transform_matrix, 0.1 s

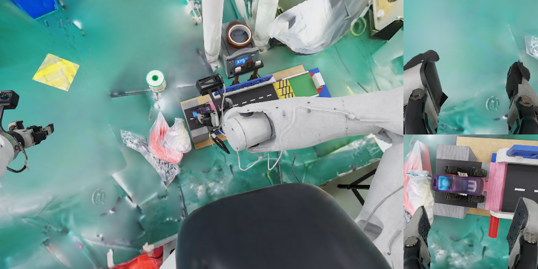R 438 -72 210, 51 20 -83, 17 -98 -13, 88. L 488 421 283, 49 -9 -87, -17 -99 1, 66. Camera 193 25 1044, 21 -5 -98, -25 -97 0
right matrix: 0.842 0.170 0.513 0.438 0.073 -0.976 0.203 -0.072 0.535 -0.133 -0.834 0.210; gripper: 0.088
left matrix: 0.855 -0.172 0.489 0.488 -0.146 -0.985 -0.090 0.421 0.498 0.006 -0.867 0.283; gripper: 0.066

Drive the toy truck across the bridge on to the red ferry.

right matrix: 0.851 0.169 0.498 0.440 0.072 -0.975 0.209 -0.063 0.521 -0.142 -0.842 0.204
left matrix: 0.855 -0.172 0.489 0.488 -0.146 -0.985 -0.090 0.421 0.497 0.005 -0.868 0.283
